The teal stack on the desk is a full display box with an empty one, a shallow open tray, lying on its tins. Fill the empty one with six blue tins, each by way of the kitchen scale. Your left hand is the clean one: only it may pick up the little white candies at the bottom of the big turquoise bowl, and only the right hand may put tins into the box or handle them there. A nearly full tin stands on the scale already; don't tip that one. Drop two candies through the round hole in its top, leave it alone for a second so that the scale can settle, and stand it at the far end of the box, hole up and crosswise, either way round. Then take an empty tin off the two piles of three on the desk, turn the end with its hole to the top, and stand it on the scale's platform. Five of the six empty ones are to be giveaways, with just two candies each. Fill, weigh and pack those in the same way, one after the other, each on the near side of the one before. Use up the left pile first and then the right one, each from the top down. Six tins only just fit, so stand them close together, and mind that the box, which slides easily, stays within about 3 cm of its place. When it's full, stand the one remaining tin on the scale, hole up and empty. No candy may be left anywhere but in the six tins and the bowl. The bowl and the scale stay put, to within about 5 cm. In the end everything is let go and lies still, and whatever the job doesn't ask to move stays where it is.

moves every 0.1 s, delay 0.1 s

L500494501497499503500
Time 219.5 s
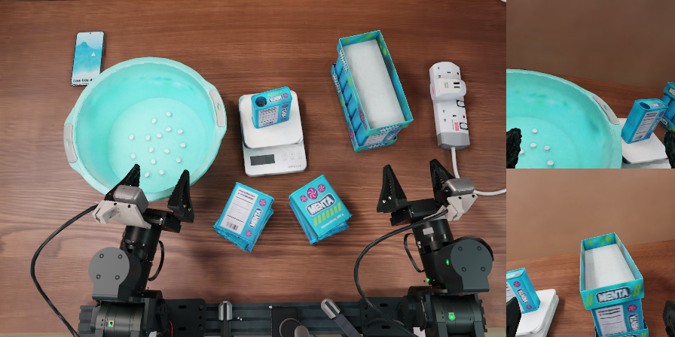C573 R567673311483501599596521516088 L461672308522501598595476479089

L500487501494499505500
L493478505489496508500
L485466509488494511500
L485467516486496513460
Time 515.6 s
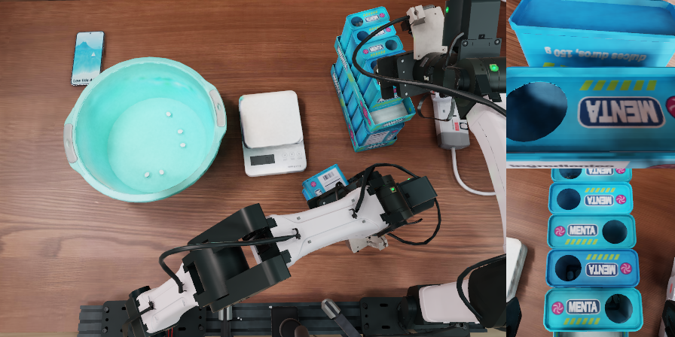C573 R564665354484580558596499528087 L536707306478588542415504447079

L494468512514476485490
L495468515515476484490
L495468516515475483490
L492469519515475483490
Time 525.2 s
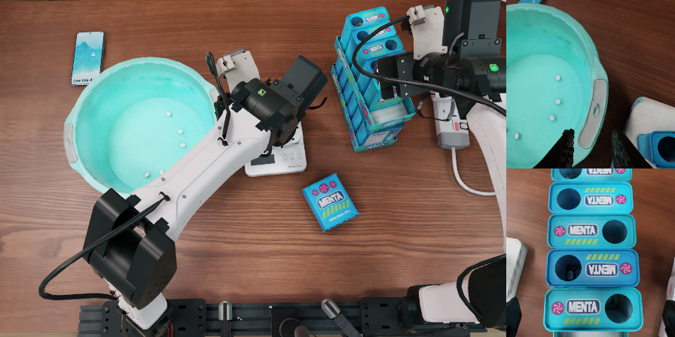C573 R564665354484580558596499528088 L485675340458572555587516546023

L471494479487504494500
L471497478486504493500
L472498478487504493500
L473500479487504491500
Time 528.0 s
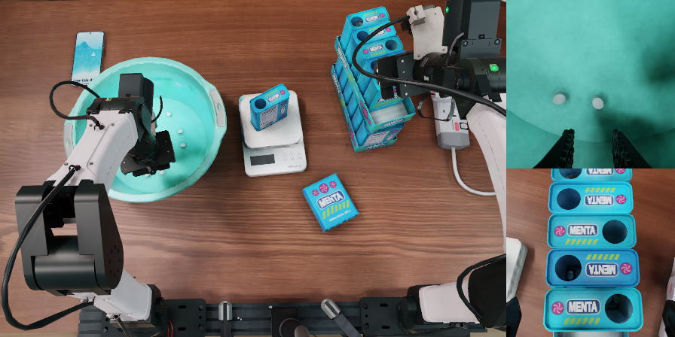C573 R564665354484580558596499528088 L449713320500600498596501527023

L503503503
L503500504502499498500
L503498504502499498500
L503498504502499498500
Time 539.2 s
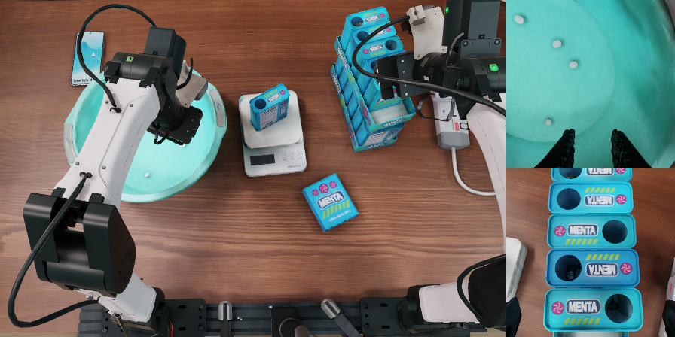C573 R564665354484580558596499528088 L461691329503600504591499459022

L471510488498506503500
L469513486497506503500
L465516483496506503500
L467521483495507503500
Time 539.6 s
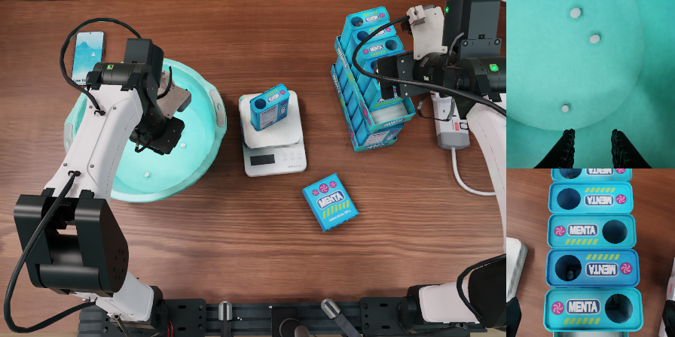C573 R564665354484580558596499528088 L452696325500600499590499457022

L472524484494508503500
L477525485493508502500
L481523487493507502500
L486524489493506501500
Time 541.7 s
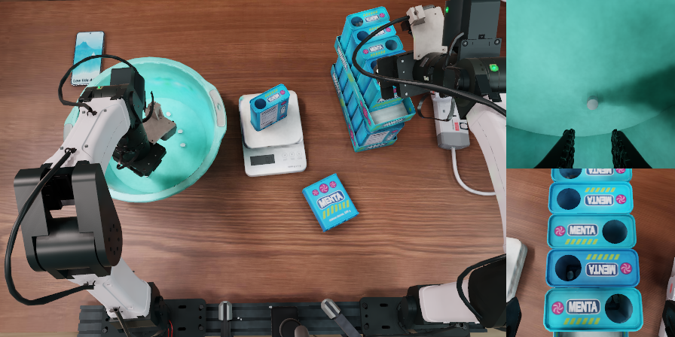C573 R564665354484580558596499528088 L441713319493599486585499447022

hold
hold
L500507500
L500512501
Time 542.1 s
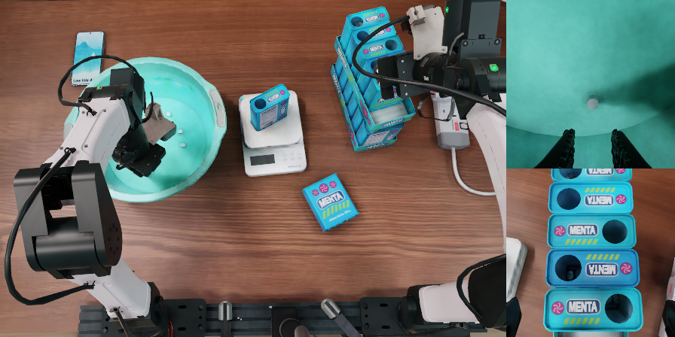C573 R564665354484580558596499528088 L441713319493599487585499447022

L500513499
L500511498
L499509499
L499508500
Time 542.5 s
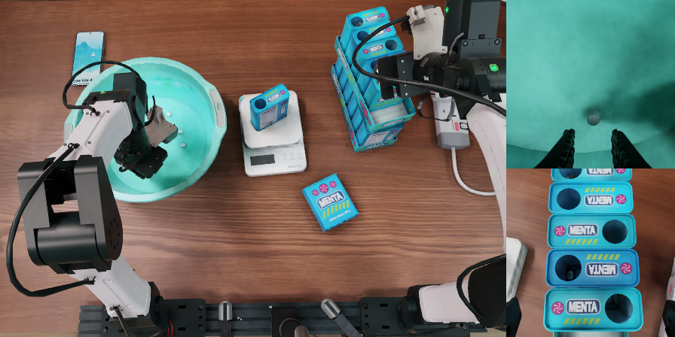C573 R564665354484580558596499528088 L441718319493599487585499447022

L500508499
L500508499
L500508499
L500506499
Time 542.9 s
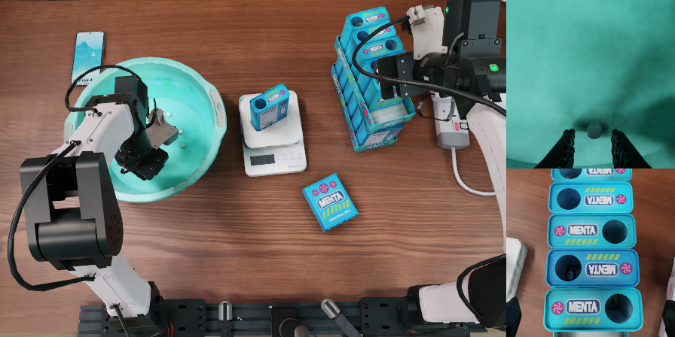C573 R564665354484580558596499528088 L441720319493599487585499447022

L500503499
hold
hold
hold
L500500501500500500478
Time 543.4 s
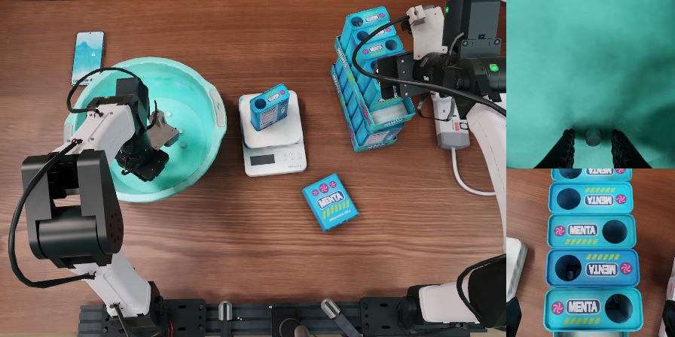C573 R564665354484580558596499528088 L441721319493599486585498447022

L500500501500500500478
L500500500500500500493
L500500501500500500493
L500500500500500500493
L507487508504500498494
L514473516507500496493
L516462514507500496494
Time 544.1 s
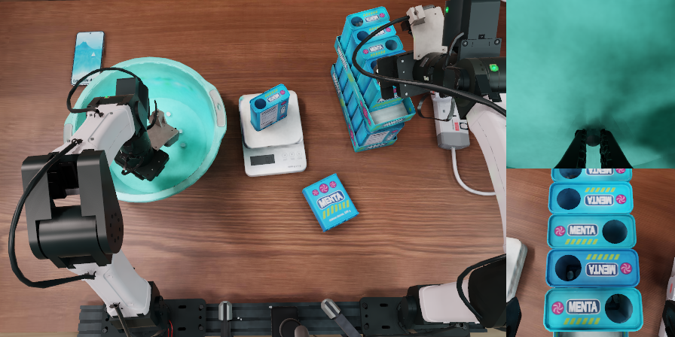C573 R564665354484580558596499528088 L441721318494599486585497447008

L515452513509499495493
L526443517513498494494
L537438521515498493494
L549438526517498492494
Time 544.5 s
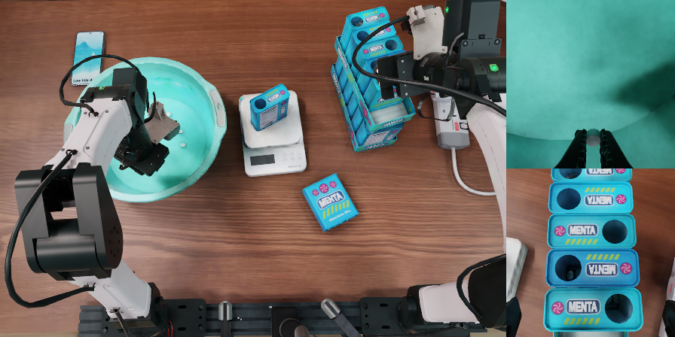C573 R564665354484580558596499528088 L446708320498599490585497447008

L555441527516497490494
L554452524513496491493
L551461521510495491494
L545468517508495492494
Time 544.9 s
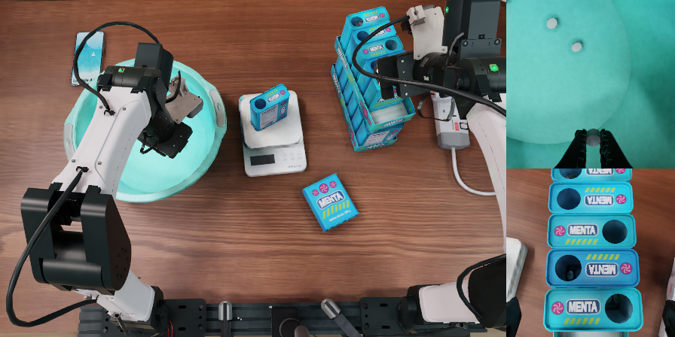C573 R564665354484580558596499528088 L462696327504600502584498446008

L543470517508495493493
L543471516507495493494
L544472516507496493494
L544473519509496494494
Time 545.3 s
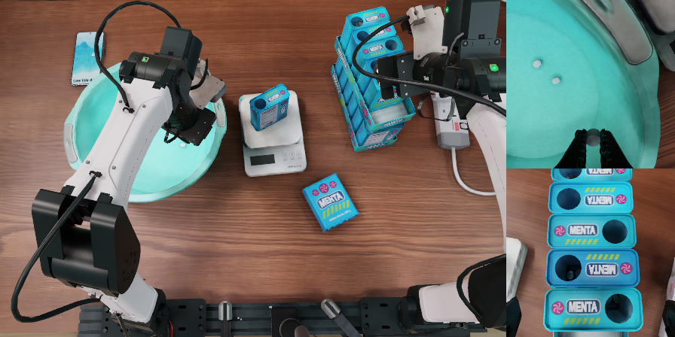C573 R564665354484580558596499528088 L474689332509599509585497448008

L542473522510496494494
L542474524511495495494
L531478520510495496494
L532481518509496496494
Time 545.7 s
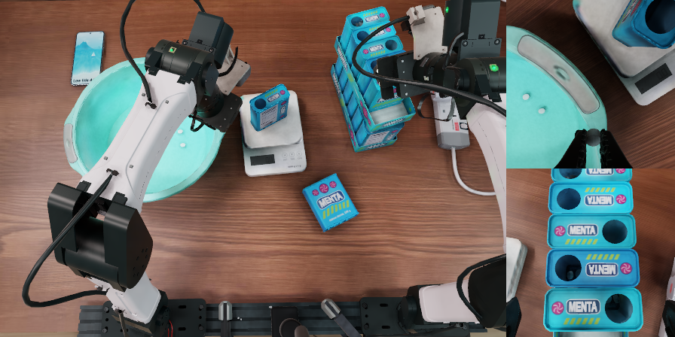C573 R564665354484580558596499528088 L486684338513598517586498449008

L535482517509496495494
L539482518509497495494
L533483513507497496494
L524492512506497496494
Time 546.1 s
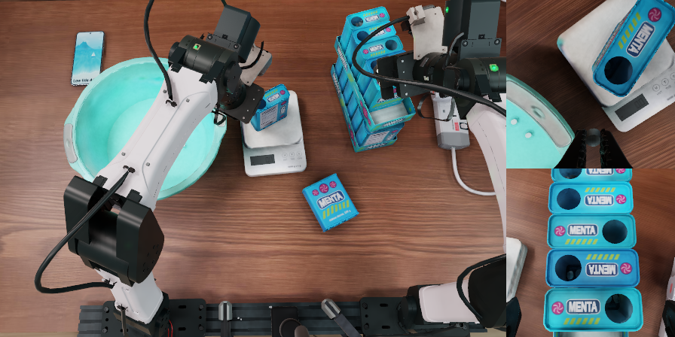C573 R564665354484580558596499528088 L497682342516596524587498450008

L517499512506496497494
L514504509504497498494
L512508503
L510510500
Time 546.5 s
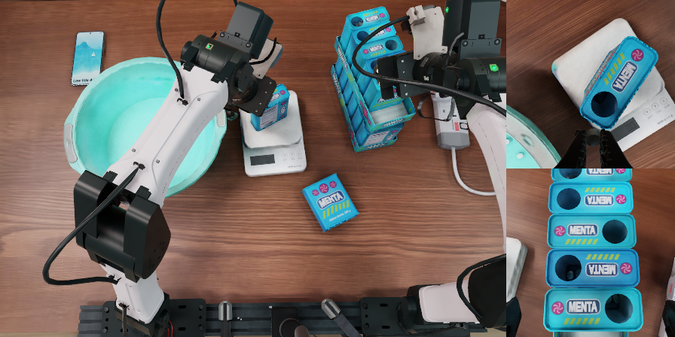C573 R564665354484580558596499528088 L500682346518594529588498452008

L507507498
L506505499
L507505500501499500494
L507507500
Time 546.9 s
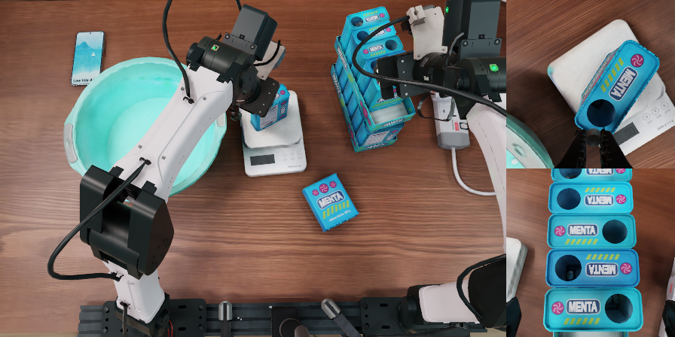C573 R564665354484580558596499528088 L501684347518594529588498452008

L507509499
L507508499
L506505498
L505502497
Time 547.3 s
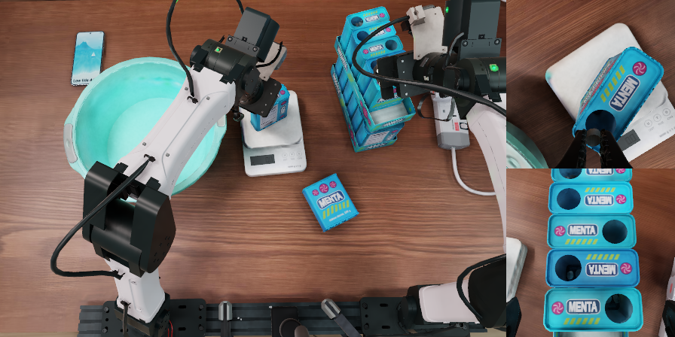C573 R564665354484580558596499528088 L502687348518594529588498453008

L505500497
L505500497
L505500497
L504500497
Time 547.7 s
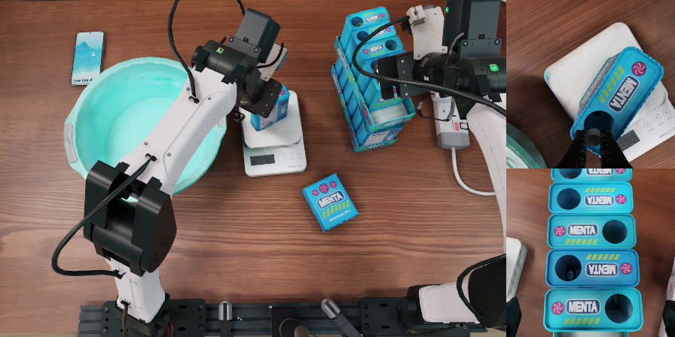C573 R564665354484580558596499528088 L503687347518594529588498452008

L502499499
hold
hold
hold
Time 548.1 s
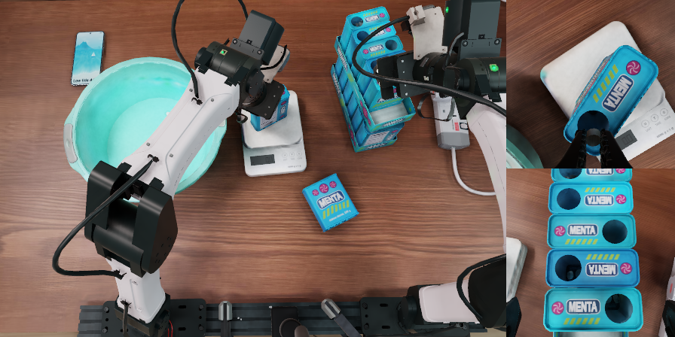C573 R564665354484580558596499528088 L503687347517594529588498453008

L500499500501500500515
L500499500501500500516
L500499500500500500512
hold
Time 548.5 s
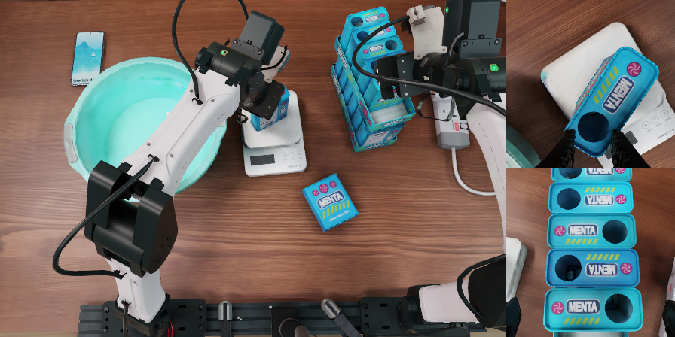C573 R564665354484580558596499528088 L503688347517594529588498453022

L500498500
L500498500
hold
hold
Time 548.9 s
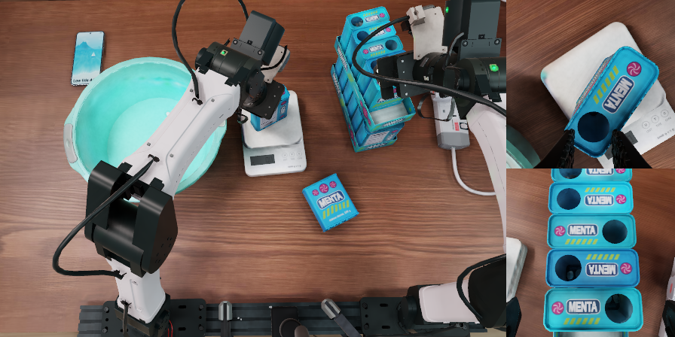C573 R564665354484580558596499528088 L503688347517594529588498453022

L499485503499498497500
L497472506499496494500
L498467503495492492500
L498472495490489492500
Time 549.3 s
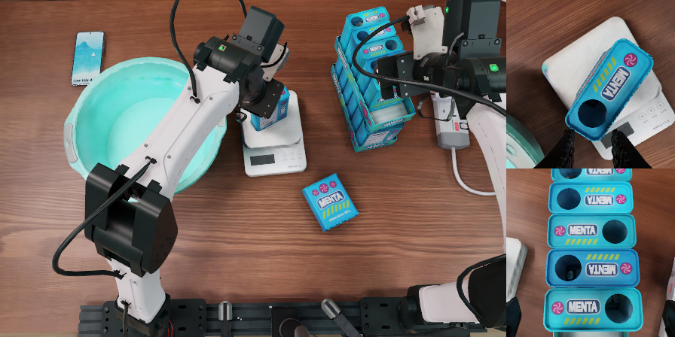C573 R564665354484580558596499528088 L502681345518595526589496455022

L495487482486485493540
L494498474485483493540
L496500481489487494540
R489498501 L499502474489488494527
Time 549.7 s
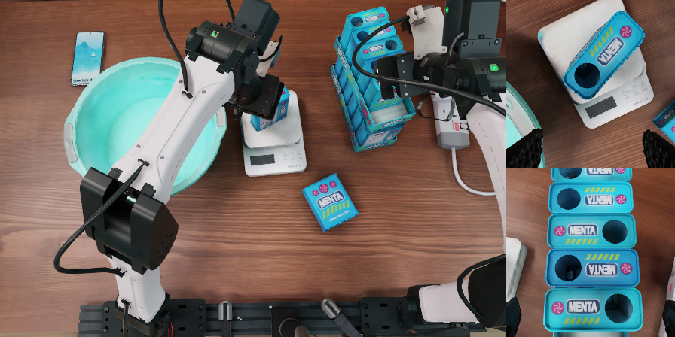C573 R564665354484580558596499528088 L501679338517598514594488469073

R478497502500499499500 L501503466488488494515
R478497502 L501501469490490495500
R473497502499499500500 L499500471491488495500
R469498501499499500500 L498501469491488496500
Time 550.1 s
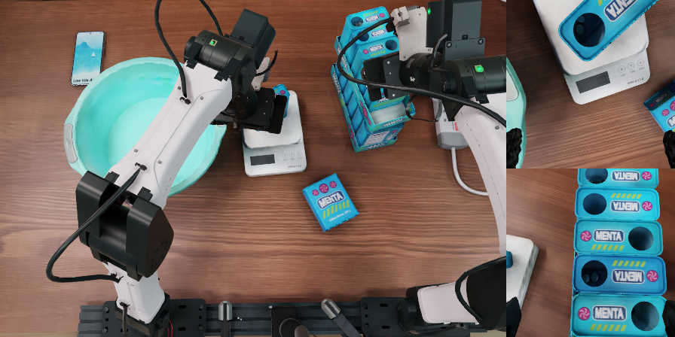C573 R557665353483580558595498532088 L499682330518598505597483482088

R465499501498498500500 L497502467491488497500
R462498503500499501500 L497502467491488497500
R462497507502499501500 L497502466490488497500
R459496508503499501500 L496502465489488497500
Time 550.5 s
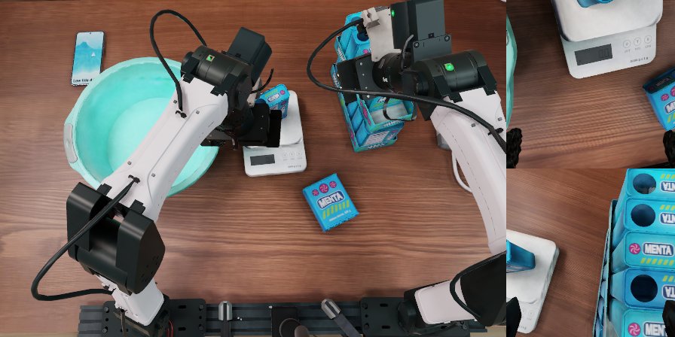C573 R544665353480581555593498537088 L498684321518598497598482495088

R472495509503500501500 L499500475493491497500
R471499507 L499500474493490498500
R468501506502500501500 L497501469492490498500
R459504505501499501500 L496503464490488499500
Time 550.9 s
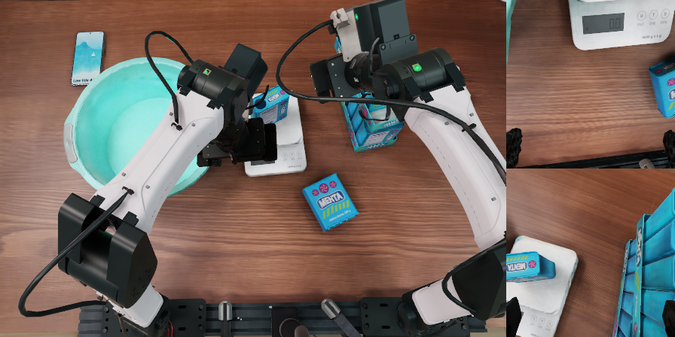C573 R533665353478580556592498540088 L496686312518598491598482506088

R458508504500498501500 L495502462490487499500
R458509505501499501500 L496502461489487499500
R460510504501499501500 L495502461489487499500
R465518503500499500500 L496502464490487500500
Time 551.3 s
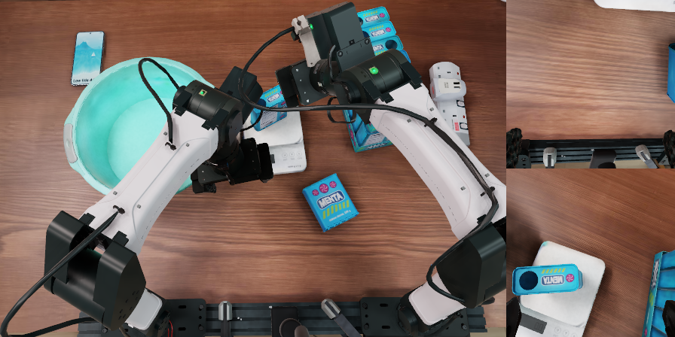C573 R519670353475580554590498545088 L494687301518597483597485520088

R471525502499499499500 L496502466491487501500
R476529501498500499500 L496501469492488501500
R482529499497500498500 L496501473493490500500
R488528498497500498500 L496502475493491501500
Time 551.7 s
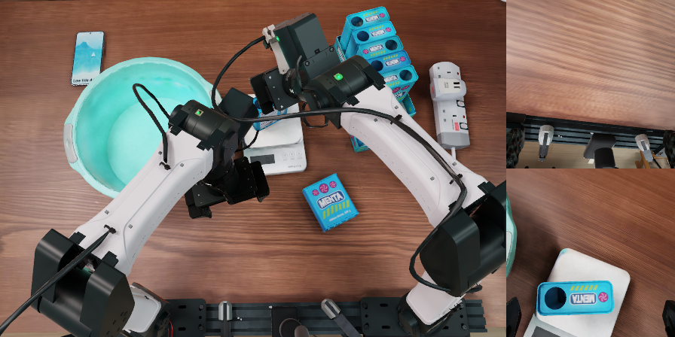C573 R510676353473580553588499547088 L492688292518596477594490532088

R493526498497499499500 L497503476493491502500
R495523499 L497504478494492502500
R496521498498498499500 L498503481495493501500
R495519498498498499500 L498502483495494501500
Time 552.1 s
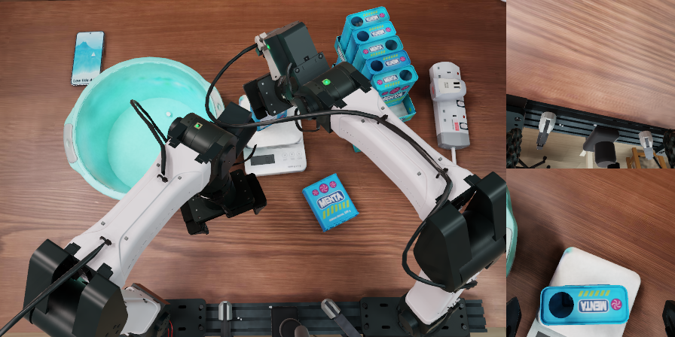C573 R508680353473580553588499548088 L490690287516595474592495539088

R495518497497498499500 L498502485496495500500
R494517497497497499500 L498502486496495500500
R495516497498497499500 L499501489497496500500
R495517497498498499500 L501500492497498499500
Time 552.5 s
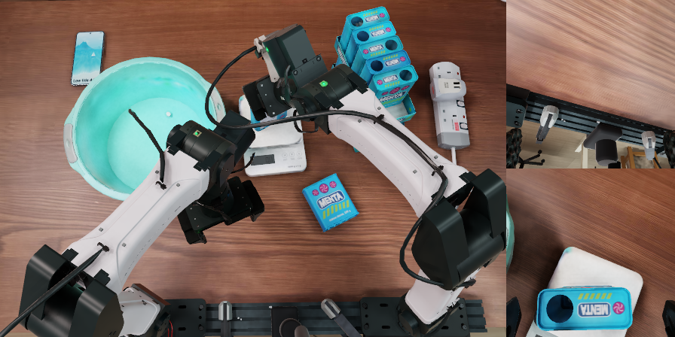C573 R508682354473580553588498548088 L490691284515595472590498543088

R496518497 L501499493
R496517497 L501499493
R497516497 L500499494
R497513497 L501499494
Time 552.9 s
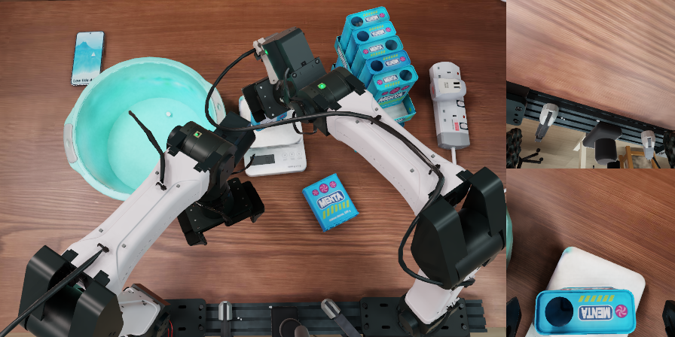C573 R508684354473581553588498548088 L490691283516594471590498543088

R497512497 L500500495
R497512497 L500500497
R497512497
R497510497
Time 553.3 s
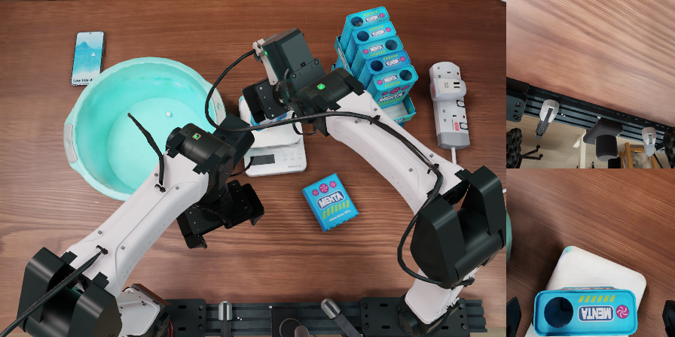C573 R507685353473581552588498548088 L490691282517594470590498544088

R498506498
R498501499
hold
hold
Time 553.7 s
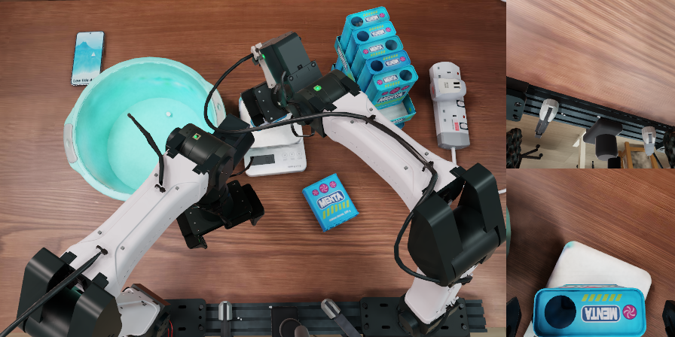C573 R507687353473582551587499549088 L490691282517594470590498544088

R499504500503499502500
R499509500505500504500
R501514497504500503500
R502510496503500502500
R501503498503500502500
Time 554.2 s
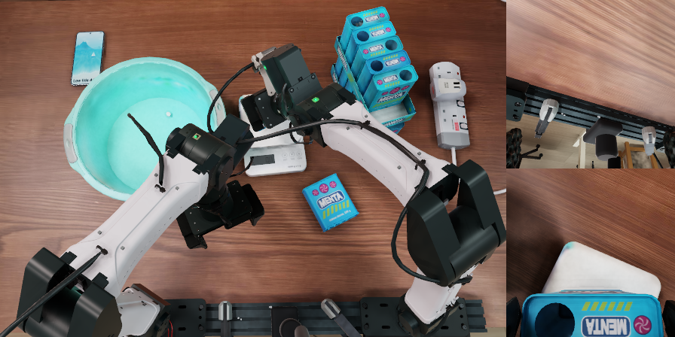C573 R506694353470579553587499550088 L490691282517594470590498544088

R501499499503500502500
R500496500502500502500
R500496499
R500497500
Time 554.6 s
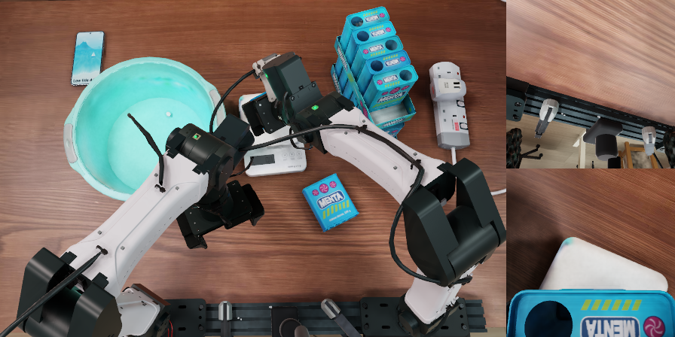C573 R506696353470578554587499550088 L490691282517594470590498544088

R500500500
R501501500
R501501500
hold
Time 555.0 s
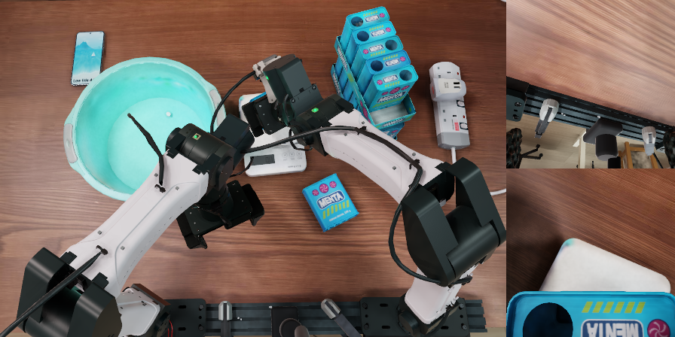C573 R506698353469578555587500550088 L490691282517594470590498544088

hold
R500497500
R500497501
R501497501
R500497500
R501498500
R500498500
R500498500
R500497501
R500497501
R500497501
R500498500
R500498501501500500460
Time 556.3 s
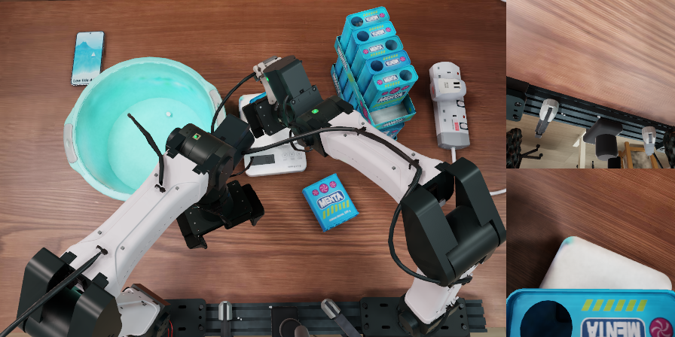C573 R506698353469578555587500550088 L490691282517594470590498544088

R500498501501500500460
R500498500501500500460
R500498500501500500460
R500498500500500500460
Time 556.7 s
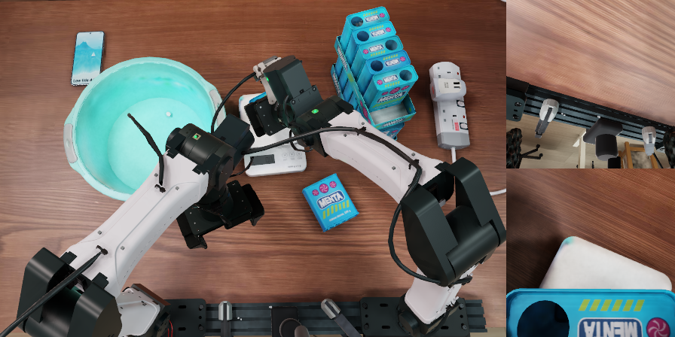C573 R506698353469578555587500550079 L490691282517594470590498544088

R507478507502504502490
R514458515504507503490
R524454506503508502490
R531453499503509501490
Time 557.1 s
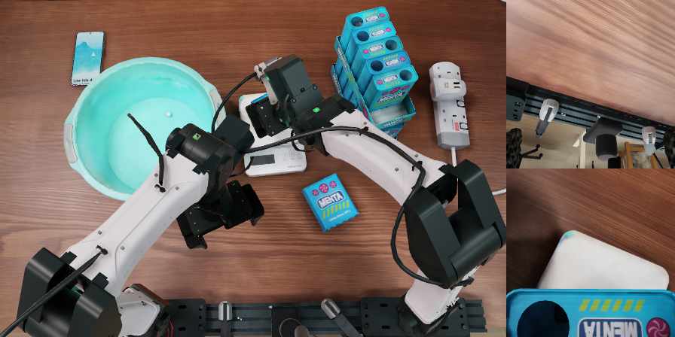C573 R508694352470579554587500549079 L490691282517594470590498544088

R534463492501508500490
R538465486501506500490
R543467479500504500490
R550466476500504500490
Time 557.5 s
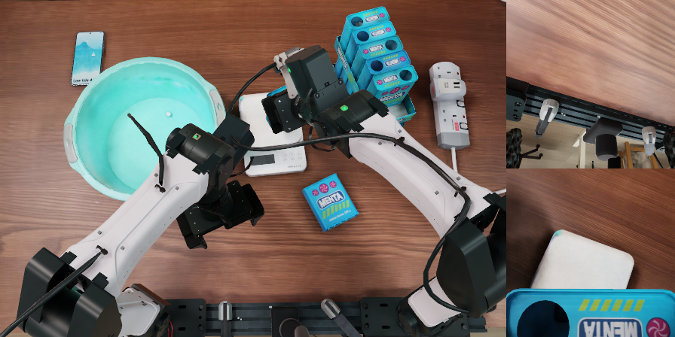C573 R519682346473579555590499544079 L490691282517594470590498544088

R551462478502504501490
R547468481501504501490
R543476483500504500490
R538483484
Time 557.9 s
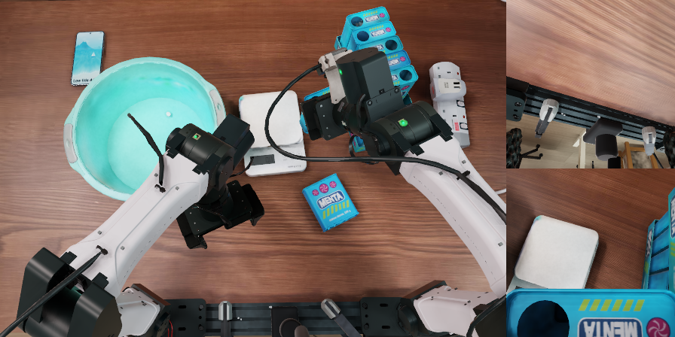C573 R536669338476578559593500538079 L490691282517594470590498544088

R542475484502503501490
R548463485504503502490
R548465486505503501490
R543471489504502501490
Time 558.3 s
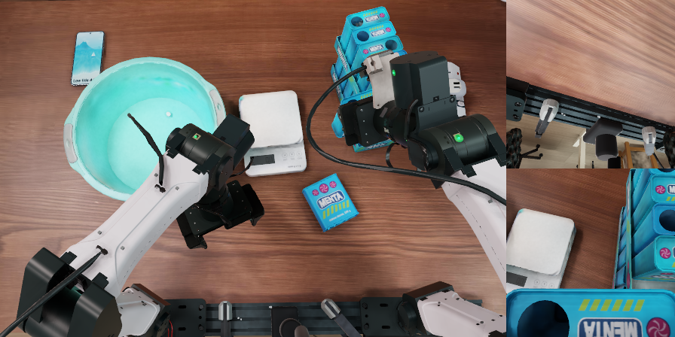C573 R550662333479577561595500532079 L490691282517594470590498544088

R537476492503501500490
R537486499501501500490
R536491506501501500490
R526494507
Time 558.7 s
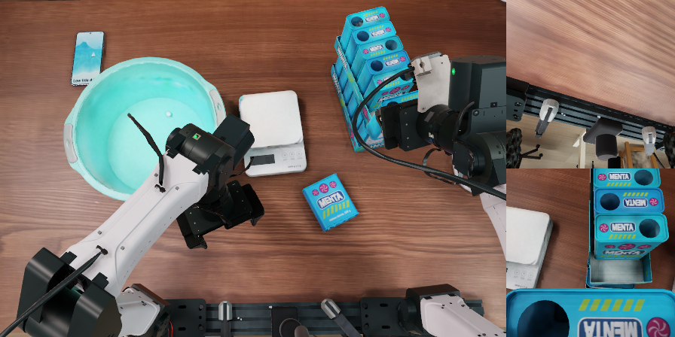C573 R565659331483576562596499527079 L490691282517594470590498544088

R516501512500499501490
R509507515500500501490
R508511518
R508512515499502500490
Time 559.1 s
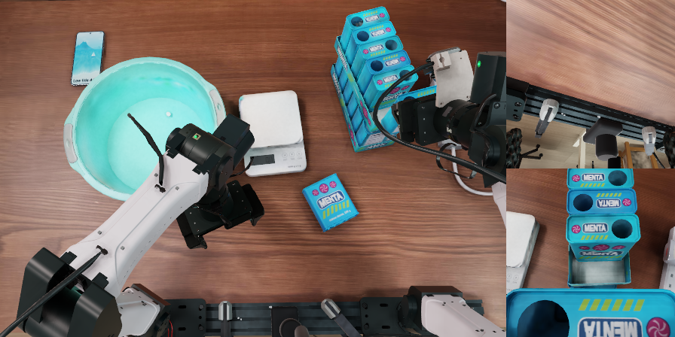C573 R568659335483575564596499527079 L490691282517594470590498544088

R508516511497503500490
R507515507496502500490
R504512506497501500490
R501509506
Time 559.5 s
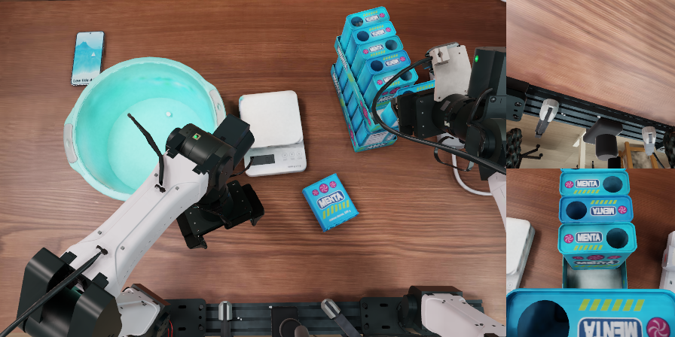C573 R568662337483575564596499527079 L490691282517594470590498544088

R499509507499500500490
R498510507
R496511507498499500490
R496511505
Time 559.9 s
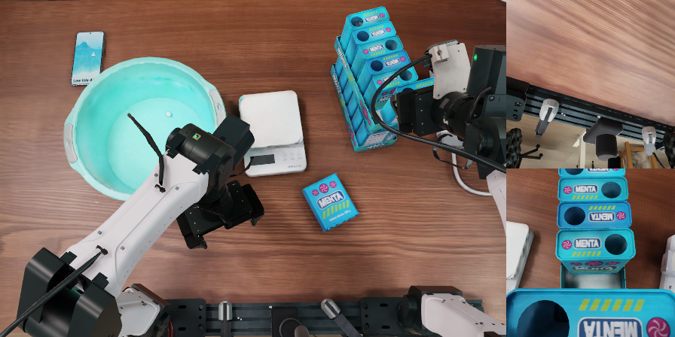C573 R568662339483574565596498527079 L490691282517594470590498544088

R498510504
R499509503497500500490
R500508503
R500508503
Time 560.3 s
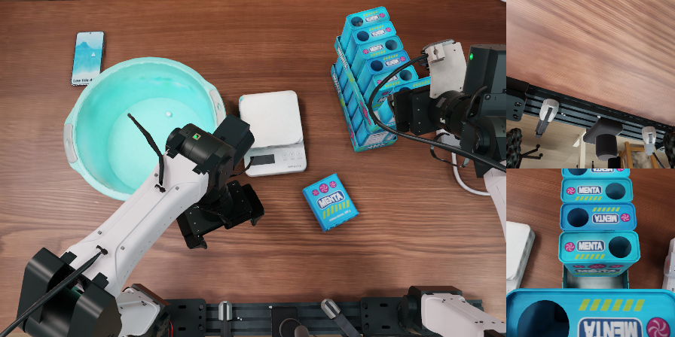C573 R567662339483574565596499528079 L490691282517594470590498544088

R500507503
R500506502
R500502501
hold
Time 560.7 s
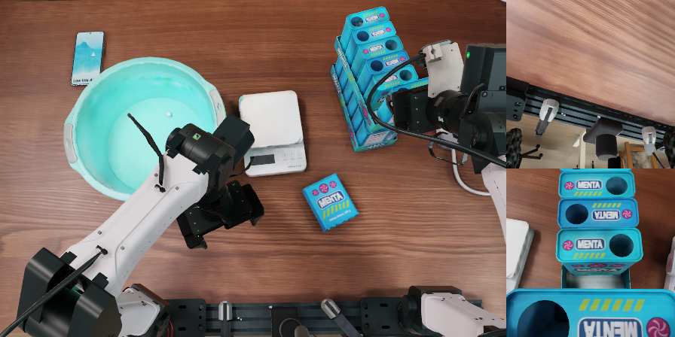C573 R567664339483576563596499528079 L490691282517594470590498544088

hold
R499504505
R499507509
R499510511
R500511509
